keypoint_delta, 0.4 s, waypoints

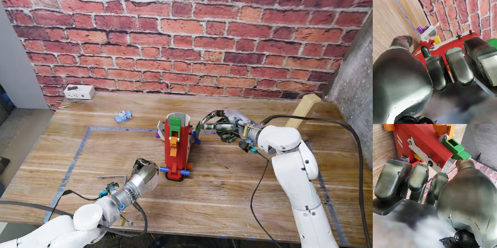R 54 589 540, -94 31 14, -27 -43 -86, 27, tips 0 -142 245, 2 -176 246, 12 -136 156, 36 -137 150, 50 -146 133. L -158 743 483, -32 31 90, 90 -20 39, 22, tips -40 155 227, -39 187 225, -16 150 130, 6 152 125, 21 163 111. Camera 880, 0 74 68, 100 0 0

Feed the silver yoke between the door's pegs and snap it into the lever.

R512509493493484499495474492t500500500i500500500m500500500r500500500 L467490532453515481470515470m500500500r500500500
